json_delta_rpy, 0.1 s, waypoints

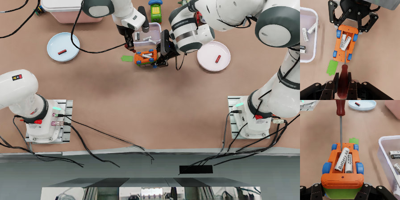R 283 -32 47, 2 72 -69, 100 -3 0, 61. L 284 75 176, -12 -6 -99, -97 -20 13, 23. Camera -242 -14 1030, 28 0 -96, -2 -100 -1

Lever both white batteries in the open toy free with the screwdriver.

{"right": {"position": {"x": 0.5, "y": 0.0, "z": 0.0}, "rotation": {"roll": 0.0, "pitch": 0.0, "yaw": -0.1}, "grip": 0.24}, "left": {"position": {"x": 2.8, "y": -6.3, "z": 4.7}, "rotation": {"roll": 1.0, "pitch": -0.2, "yaw": 0.8}, "grip": 0.00}}
